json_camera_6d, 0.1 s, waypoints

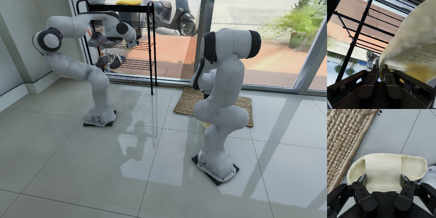R 312 38 1277, 6 93 37, 23 34 -91, 72. L -213 -544 1448, 12 -17 98, -97 20 15, 6. Camera 894, 0 -81 -59
{"right": {"position": [0.312, 0.038, 1.277], "rotation": [0.970, -0.138, 0.198, 0.235, 0.344, -0.909], "gripper": 0.072}, "left": {"position": [-0.213, -0.544, 1.448], "rotation": [0.223, 0.964, 0.143, -0.968, 0.202, 0.152], "gripper": 0.006}}

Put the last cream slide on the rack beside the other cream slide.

{"right": {"position": [0.312, 0.039, 1.275], "rotation": [0.971, -0.138, 0.197, 0.234, 0.347, -0.908], "gripper": 0.033}, "left": {"position": [-0.221, -0.554, 1.467], "rotation": [0.219, 0.965, 0.142, -0.967, 0.195, 0.164], "gripper": 0.000}}
